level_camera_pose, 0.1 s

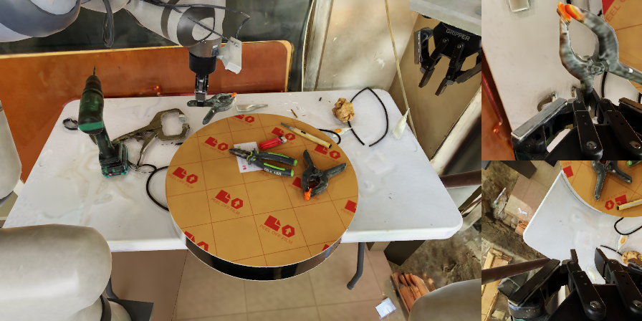R 368 351 504, 0 100 -1, -61 0 79, 31. L -125 574 751, -15 99 0, 1 0 -100, 15. Camera 694, -1 75 66, 100 1 0
R592588376500600499439500579031 L469644438485599500501500400015

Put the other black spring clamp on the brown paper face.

R592588376500600499439501579030 L477640430486599500500500400000
